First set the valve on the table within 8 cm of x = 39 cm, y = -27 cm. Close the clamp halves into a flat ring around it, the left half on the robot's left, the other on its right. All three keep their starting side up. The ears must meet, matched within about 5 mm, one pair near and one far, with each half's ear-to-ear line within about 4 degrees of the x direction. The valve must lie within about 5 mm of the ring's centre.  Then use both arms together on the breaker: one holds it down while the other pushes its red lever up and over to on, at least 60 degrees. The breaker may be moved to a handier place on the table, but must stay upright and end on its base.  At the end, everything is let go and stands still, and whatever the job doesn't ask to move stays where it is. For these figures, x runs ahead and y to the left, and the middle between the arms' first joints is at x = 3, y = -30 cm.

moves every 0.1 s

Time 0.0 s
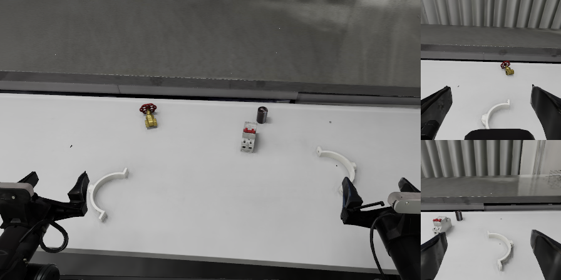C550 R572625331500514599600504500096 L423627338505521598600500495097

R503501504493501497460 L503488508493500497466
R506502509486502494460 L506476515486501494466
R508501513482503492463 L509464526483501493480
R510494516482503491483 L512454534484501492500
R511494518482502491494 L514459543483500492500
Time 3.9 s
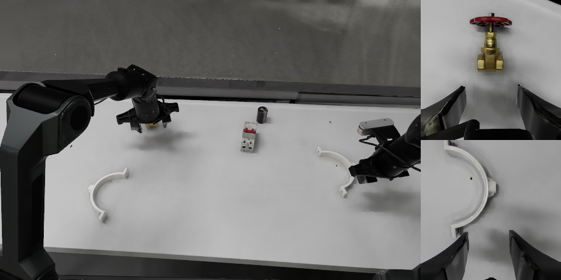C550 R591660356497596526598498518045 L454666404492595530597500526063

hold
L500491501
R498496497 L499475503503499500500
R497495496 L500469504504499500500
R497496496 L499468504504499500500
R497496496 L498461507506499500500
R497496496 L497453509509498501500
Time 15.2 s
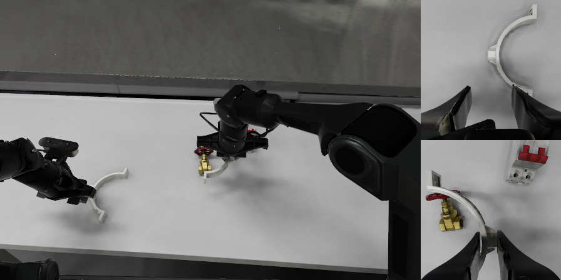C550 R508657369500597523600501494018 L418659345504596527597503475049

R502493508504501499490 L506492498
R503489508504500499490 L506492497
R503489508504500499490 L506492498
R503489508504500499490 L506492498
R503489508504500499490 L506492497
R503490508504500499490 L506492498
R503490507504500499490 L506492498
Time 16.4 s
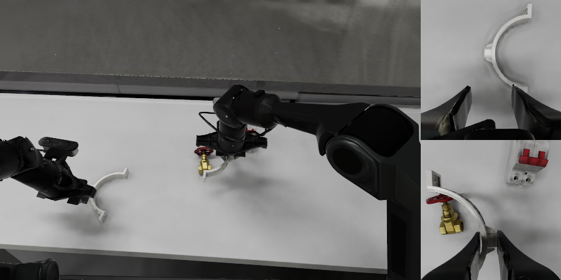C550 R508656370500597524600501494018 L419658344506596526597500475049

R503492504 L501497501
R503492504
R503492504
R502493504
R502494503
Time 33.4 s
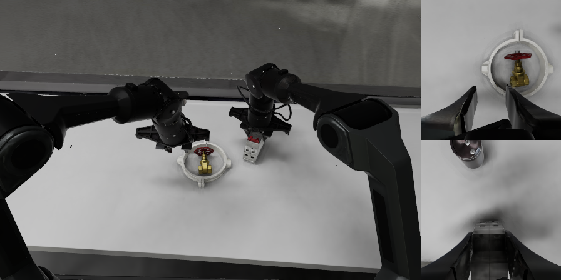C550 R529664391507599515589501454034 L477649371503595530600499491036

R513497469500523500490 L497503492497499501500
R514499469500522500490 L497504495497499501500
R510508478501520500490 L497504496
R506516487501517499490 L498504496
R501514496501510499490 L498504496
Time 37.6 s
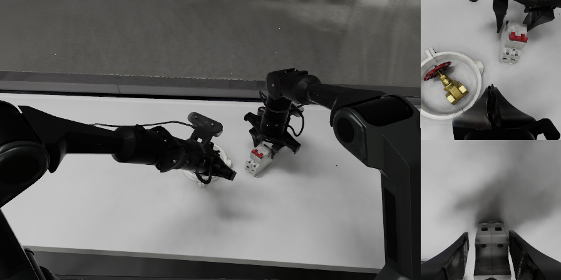C550 R533667381495600496570501429045 L503653362547577544576490436000

R498491494498500502500 L532484495523515487500
R498491494498500502500 L529484495524514487500
R498491494498500502500 L527486495525512487500
R498491495 L520487499518508489500
R499493497 L514486503512504492500
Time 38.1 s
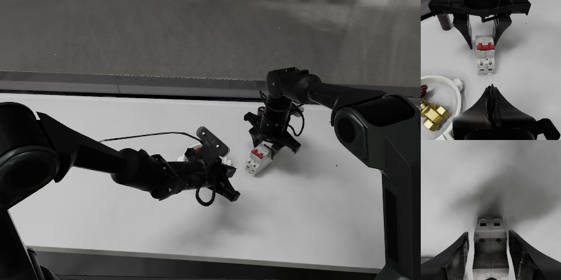C550 R532666380494600495571500429045 L510653357562561549563499422000

R500495498 L510485506508501493500
R500496499 L509485506507500494500
R500497499 L509486506506500494500
R500497499 L509486507505500494500
R500497499 L509486507505500493500
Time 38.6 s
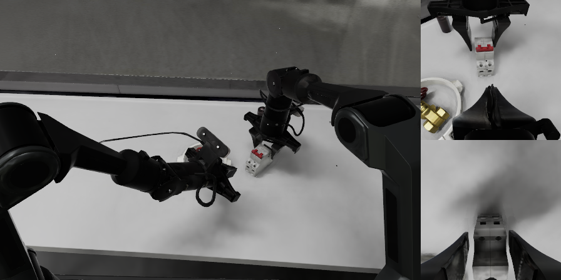C550 R532665379494600495571500429045 L510652357562560550562500422000

R500497499 L509486507505500493500
R500497499 L509486507505500493500
R500497499 L509486507506500494500
L509486507506500494500
L509486507506500494500
L509486507505500493500
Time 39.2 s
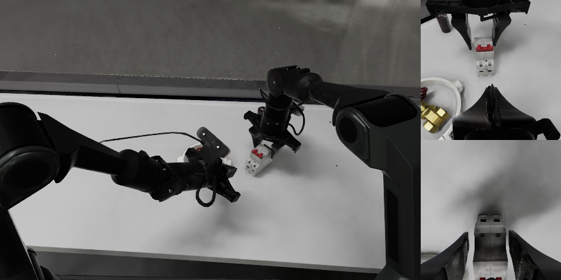C550 R532665379494600495571501429045 L510653357562560550562500422000

L509486507505500493500
L509486507505500493500
R500501500500500500460 L509486507505500493500
R500501500500500500460 L509486507506500494500
R500501500500500500467 L509486507506500494500
R500500501500500500467 L509485507506500494500
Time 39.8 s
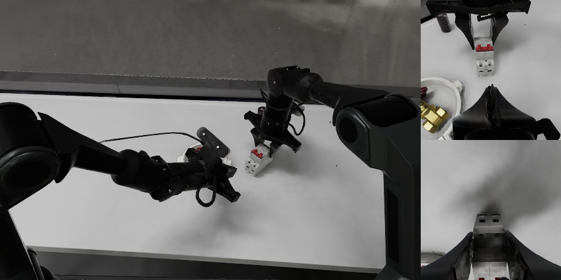C550 R532665379494600495571501429034 L510653357562560550562500422000

R500501501500500500467 L509486507506500493500
R500502501 L509486507505500493500
R500503501 L509485507505500493500
R500503501 L508486506505500494500
R500503501 L508486507505500494500
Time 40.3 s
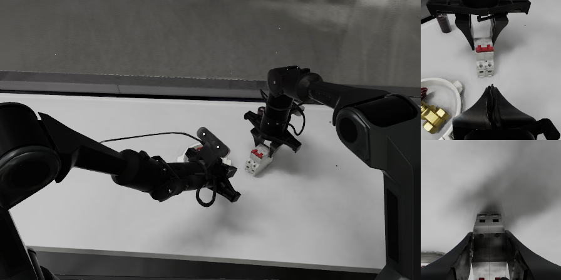C550 R532665379494600495571501429034 L510652357563560550562500422000

R500503501 L508486507505500494500
R500503501 L508486507505500494500
R500503501 L508486507505500494500
R500502501 L508486507505500494500
R500502501 L508486507505500494500
R500502501 L508486507505500494500
R500502501 L508487506505500494500
R500502501 L507489505504500495500
R500502501 L504493503502500497500
R500502501 L503495503
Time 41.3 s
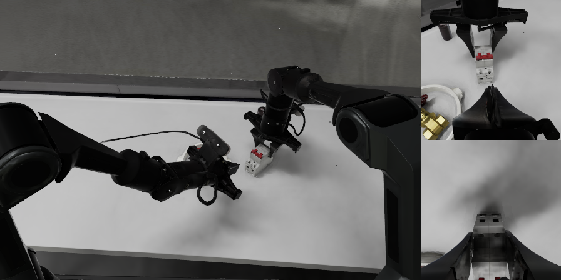C550 R532665379494600494571501429034 L512650358565556551562500422000

L503495503
L503495502
L503496502
L503496502
L503496502
L503496502
L503496502
L503496502
L502497501
L501498501
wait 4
L507507508
L514516515501499499500
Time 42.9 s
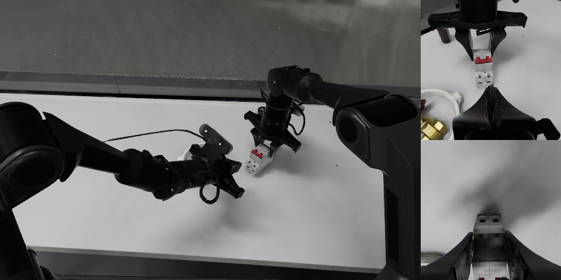C550 R532665379494600494571501429034 L514651359566555552562500421000

L518519520
L518517522
L516508521
L514501519
L509497512
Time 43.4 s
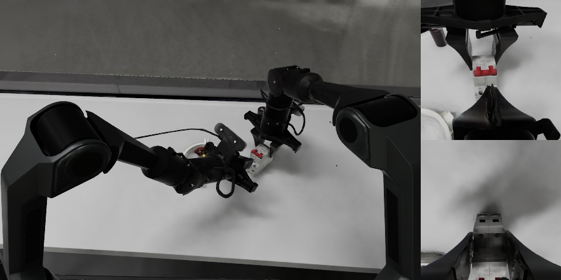C550 R532665379494600494571501429034 L522657367566554553562500422000

L503498505
L499499501
L498498500
L498498501
L498498501
L498497500
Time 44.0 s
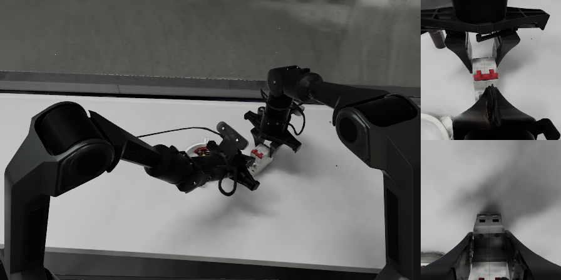C550 R532665379494600494571501429034 L522657368566554553562500422000

L498497500
L498497500
L498498500
L498497500
L499497500
L499497501
L499497501
L501496502
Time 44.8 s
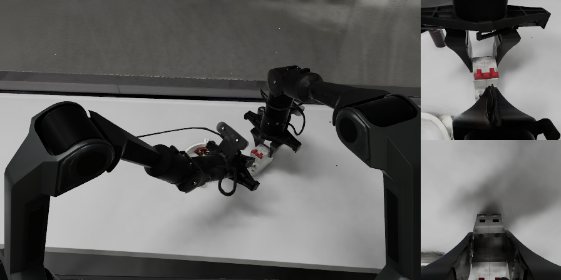C550 R532665379494600494571501429034 L522658368566554552562500422000

L502497504
L503497505
L503499505
L503500505
L503500505
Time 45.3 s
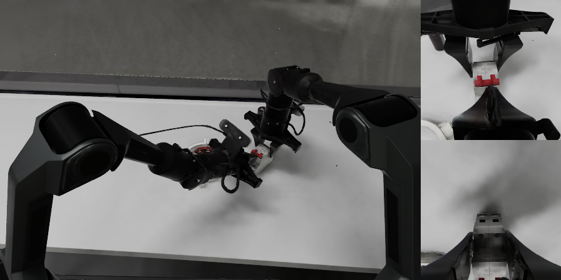C550 R532665379494600494571501429034 L524657370566554553562500422000

L503499505
L504499506
R499501498 L506499508
R498501497 L508500510
R497501496 L509500511
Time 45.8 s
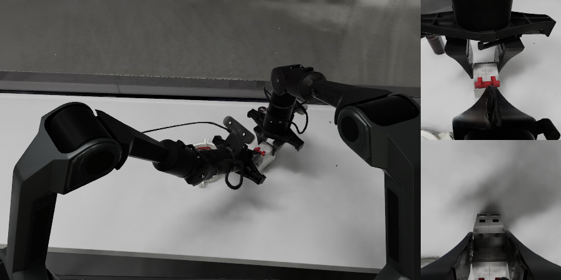C550 R535665381494600496569501428034 L526657372566554552562500422000

R495501494 L510501512
R492501493 L510502513
R489501490498498501490 L510502513
R486501488497498502490 L506503509
R486501488497498502490 L501507504
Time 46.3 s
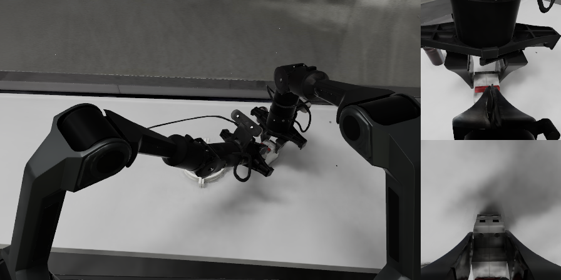C550 R537665383495600498569502427034 L531656376567552553562500422000

R486501488497498501490 L498507501
R486501487497498501490 L498507501
R486501487497498502490 L498506501
R486501488497498502490 L498506501
R486501488497498501490 L498507501
R486501487497498501490 L498507501
R486501487497498502490 L498506501
R486501487497498502490 L498506501
R486501488497498501490 L498507501
R486501487497498501490 L498507501
R486501487497498502490 L498506501
R486501487497498502490 L493505496
R486501487497498501490 L489504492
R486501487497498501490 L482500484
R487501488497498502490 L476494478
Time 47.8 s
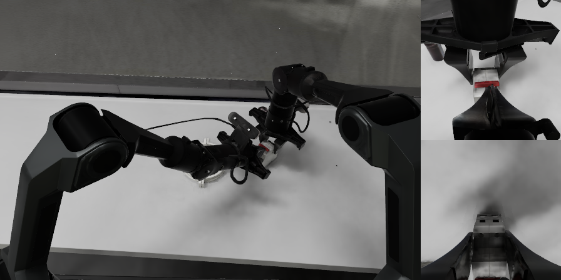C550 R535665382495600498569502428034 L528657374566554552562500422000

R489501489497499502490 L473487474
R490501490497499501490 L475476475
R490501490497499501490 L485476484
R490501490497499501490 L494483491
R490501490497499501490 L498491496
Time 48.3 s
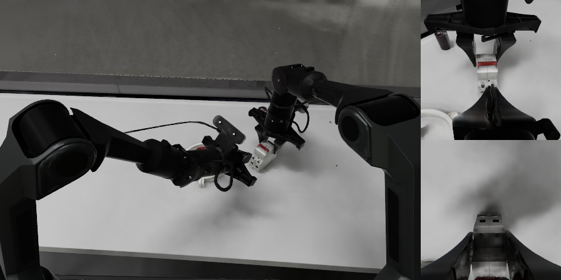C550 R535665382495600498570502428034 L520653367565556552563500422000

R490501490497499501490 L499494497
R492501491497499501490 L499494498
R495501493 L499493498
R498501494 L500493498
R498501495 L500493498
R498501495 L500493498
R498501495 L500493498
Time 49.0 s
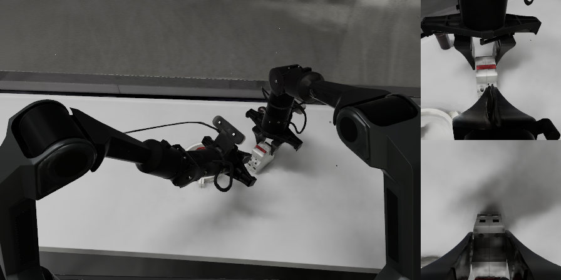C550 R533665381494600497570502429034 L520652367565555552563500422000

R498501495 L500493498
R498501495 L499495498
R498501495 L499498499
R498501495
R498501495
R498501495
R498501495498500501540
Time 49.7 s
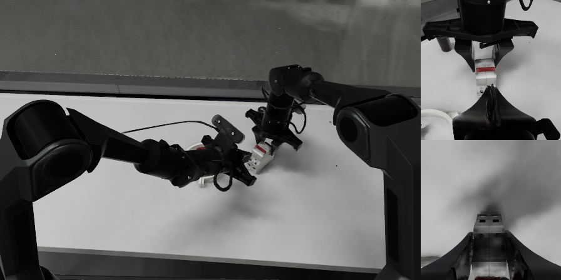C550 R533665381494600496570502429038 L520651367565555552563500422000

R499501495498500501540
R499499496499500500535
R502490504503500500515
R503486508504500500500
R504486508504501500500
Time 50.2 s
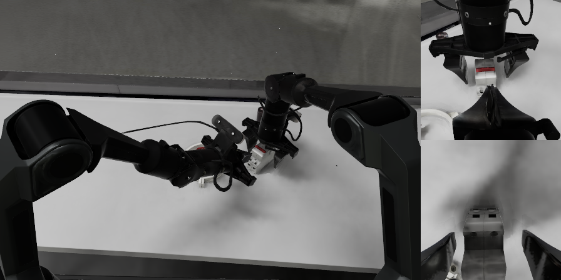C550 R531669377493599491571498429076 L520651367565554553563500422000

R504485509504501500500
R504485509504501500500
R504485509505500500500
R504485509505500500500
R505479509506501501500
R505472509507501502500
R504460509510501503500
R504450509512501504500
R507442505515501501500
R509438501517501498500
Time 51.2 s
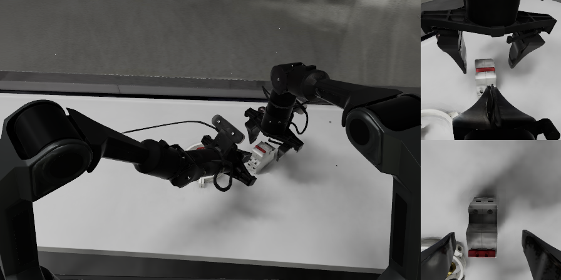C550 R532657376491600498571505429076 L520651367565554553563500422000

R513438494518502493500
R516440490520502490500
R515456495515502492500
R512471503511502495500
R510483508507502498500
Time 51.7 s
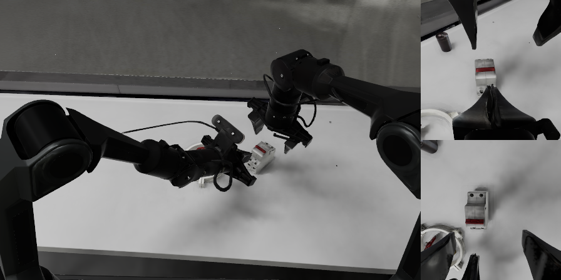C550 R533644371500599512571508430076 L520651367565554553563500422000

R509486509506501499500
R508486510506501499500
R507485510506501499500
R507485510506501499500
R507485511506501499500
R507485511507500499500
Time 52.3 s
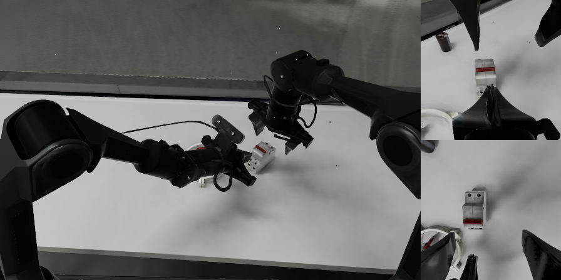C550 R534644370501599511570507429076 L520651367565554553563500422000

R507485511507500499500
R507485511507500499500
R507485511507501499500
R507485511507501499500
R507485511507501500500
R507485511507500500500
R506485511507500499500
R506485511506500499500
